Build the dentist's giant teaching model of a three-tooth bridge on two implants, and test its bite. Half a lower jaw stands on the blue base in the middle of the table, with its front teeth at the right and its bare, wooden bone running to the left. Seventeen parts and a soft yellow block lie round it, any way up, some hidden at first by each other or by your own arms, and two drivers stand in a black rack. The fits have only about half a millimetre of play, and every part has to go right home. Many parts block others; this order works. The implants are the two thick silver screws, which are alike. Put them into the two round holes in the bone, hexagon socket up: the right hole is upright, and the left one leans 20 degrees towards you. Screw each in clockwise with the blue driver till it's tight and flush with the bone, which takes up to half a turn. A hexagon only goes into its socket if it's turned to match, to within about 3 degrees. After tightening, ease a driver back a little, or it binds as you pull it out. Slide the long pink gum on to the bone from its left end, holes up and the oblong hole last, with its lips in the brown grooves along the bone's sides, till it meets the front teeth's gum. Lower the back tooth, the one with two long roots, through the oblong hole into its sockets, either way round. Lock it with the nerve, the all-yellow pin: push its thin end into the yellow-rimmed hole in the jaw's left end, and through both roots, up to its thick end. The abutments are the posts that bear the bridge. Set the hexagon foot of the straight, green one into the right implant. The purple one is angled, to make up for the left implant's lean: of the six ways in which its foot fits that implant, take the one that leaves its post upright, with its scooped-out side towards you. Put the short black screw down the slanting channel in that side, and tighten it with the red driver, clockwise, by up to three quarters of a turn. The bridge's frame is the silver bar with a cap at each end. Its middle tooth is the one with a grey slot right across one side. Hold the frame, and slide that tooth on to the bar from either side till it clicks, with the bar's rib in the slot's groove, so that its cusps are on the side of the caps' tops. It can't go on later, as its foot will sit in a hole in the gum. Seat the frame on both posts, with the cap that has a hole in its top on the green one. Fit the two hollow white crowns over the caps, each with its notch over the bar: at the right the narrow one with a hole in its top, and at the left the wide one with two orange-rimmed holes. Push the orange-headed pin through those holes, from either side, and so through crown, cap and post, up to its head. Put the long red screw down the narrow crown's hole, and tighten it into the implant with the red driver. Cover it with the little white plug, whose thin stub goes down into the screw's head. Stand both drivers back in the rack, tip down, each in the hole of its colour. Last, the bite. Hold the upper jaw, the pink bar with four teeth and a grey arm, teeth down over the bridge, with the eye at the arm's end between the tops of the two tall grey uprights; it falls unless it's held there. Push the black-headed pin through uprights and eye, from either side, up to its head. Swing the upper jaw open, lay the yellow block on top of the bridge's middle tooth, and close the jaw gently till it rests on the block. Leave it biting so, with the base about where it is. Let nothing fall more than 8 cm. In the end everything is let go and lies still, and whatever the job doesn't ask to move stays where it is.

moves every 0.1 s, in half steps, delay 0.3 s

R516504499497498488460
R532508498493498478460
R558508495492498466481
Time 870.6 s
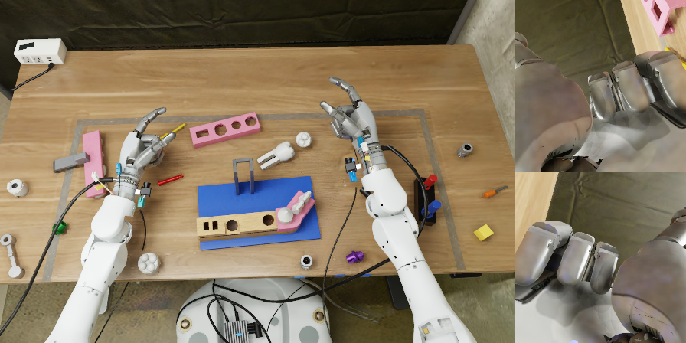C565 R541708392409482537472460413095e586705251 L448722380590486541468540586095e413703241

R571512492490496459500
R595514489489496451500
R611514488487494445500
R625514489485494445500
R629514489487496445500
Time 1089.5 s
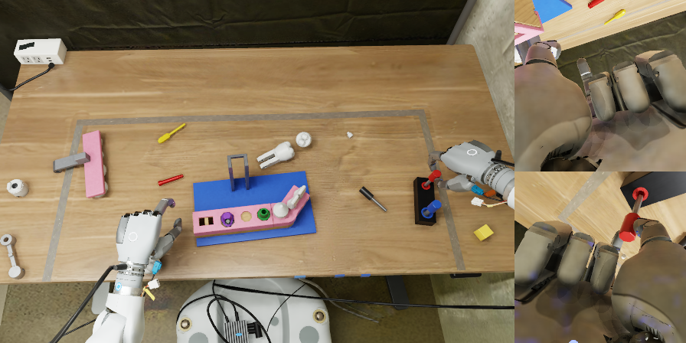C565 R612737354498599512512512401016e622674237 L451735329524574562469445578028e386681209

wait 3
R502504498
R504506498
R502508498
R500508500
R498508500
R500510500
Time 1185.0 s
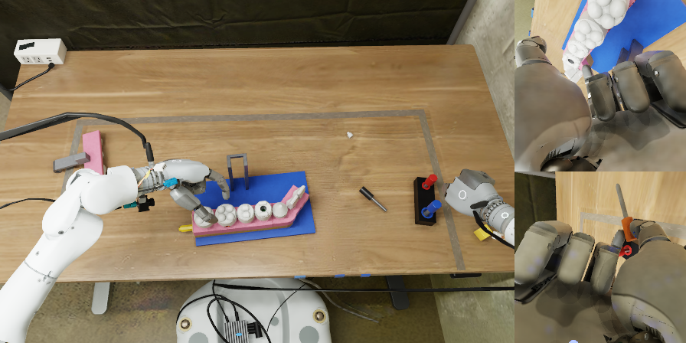C565 R624734340555567549563505422010e622674213 L477721327542578454530536588057e391684244

R379476447506474504494 L496498500465490488500
R377484447506474506494 L498498500472492491500e499488518
R377486449506474506494 L500498502480492493500e493484514
R375490449504474506494e496492472 L496504502490496499500
R371494447504474508494 L498506502
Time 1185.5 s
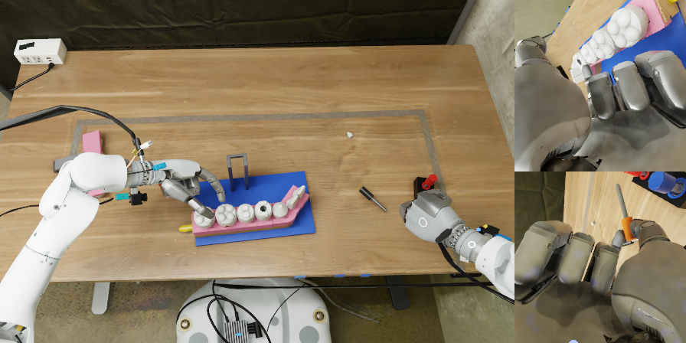C565 R593726328539566564579511440010e620674201 L476718327556552435527563573057e394685249

R371500447503474510494
R371502449503474510494
R370504451503474510494 Le492488504
R368506453503474512494 Le490486503
R368512455501474514494 L498504500
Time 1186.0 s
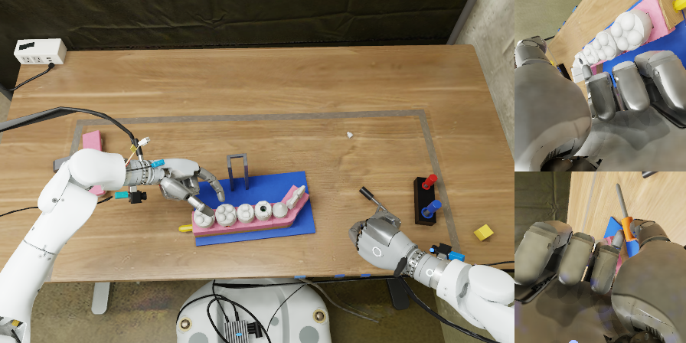C565 R561724316519564574590519460010e618674196 L476718327559547434526567570058e393682251

R366516457501472514494
R366520461503472516494
R366522463503472518494
R370534467503470520494
R371538473503470520494
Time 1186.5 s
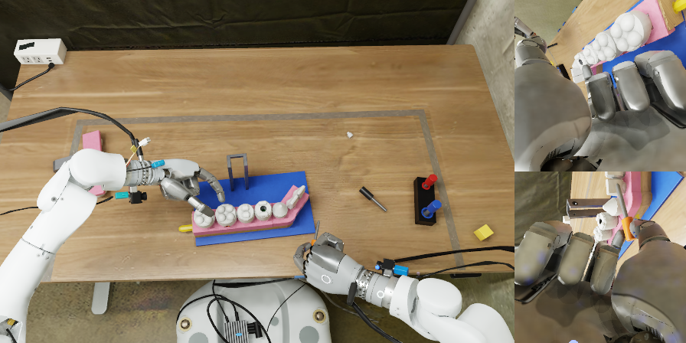C565 R529727305495563578594530482010e618677200 L476718327559546434526567570058e392681251

R381546484501472520494e470562573 Le492488504
R386544494503472524494e456568570 Le492486504
R413542511503478520494 L496502500
R433534524501484514494
R462514540502494508494
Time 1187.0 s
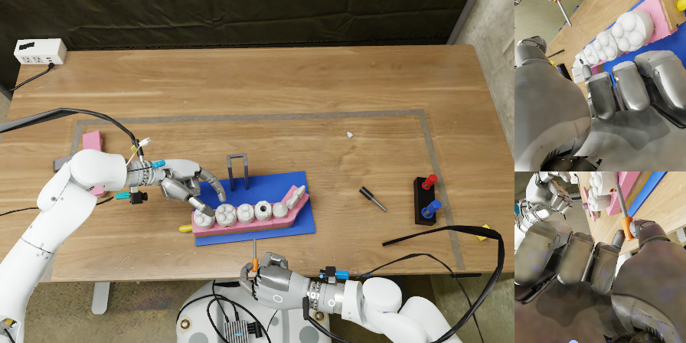C565 R497737297465558574588547505010e613689214 L476718327559546434526567570058e392680251

R483498547
R494494532
R497494514
hold
hold
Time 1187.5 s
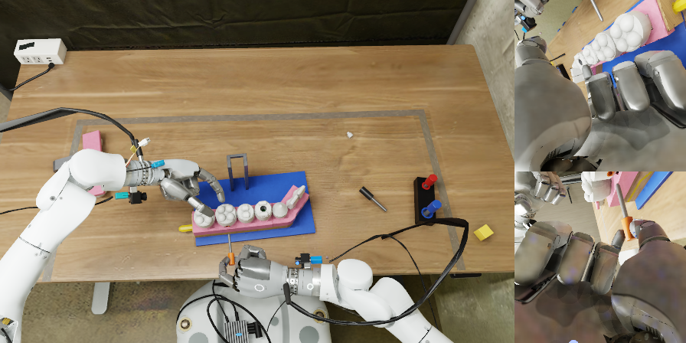C565 R486743303454554570583554513010e604699224 L476718327559546434526567570058e391679251

hold
R496498504
R493500510
R493500512502502500494
R498498508
hold
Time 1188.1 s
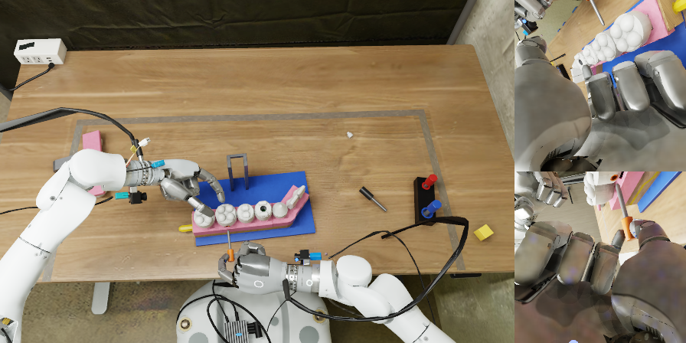C565 R486742305454554570583554513010e604700225 L476718327559546434526567570058e391679251

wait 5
R500500502502502500494
hold
hold
hold
hold
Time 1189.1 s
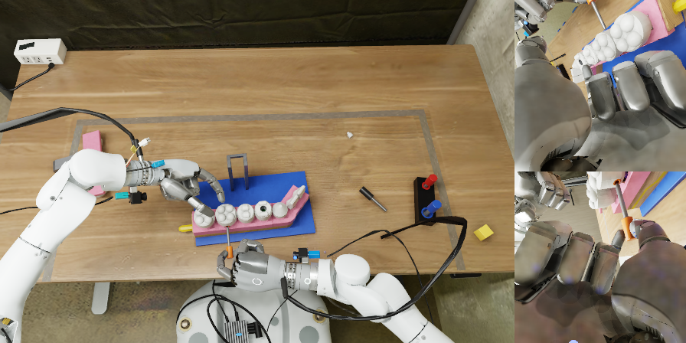C565 R485742307454553572583554513010e603700225 L476718327559546434526567570058e391679251

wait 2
R500500502
R500502504
R500502506
R500500506
R500500506
R500500504
R498500504
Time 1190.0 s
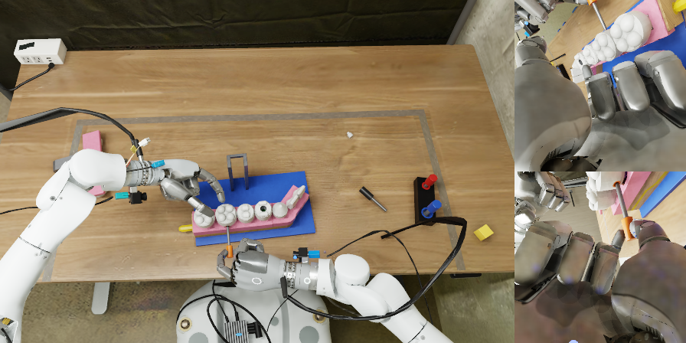C565 R485742307455553572583554513010e602701225 L476718327559546434526567570058e391679251

R498500504
R498500504
R500500504
R500500504
R498500504
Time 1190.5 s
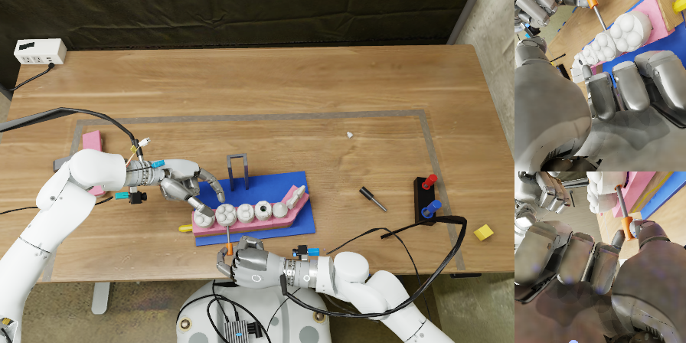C565 R485742308455553572583554513010e602701226 L476718327559546434526567570058e391679251

R497500510
R497500514
R497500512
R499500512
R499500512
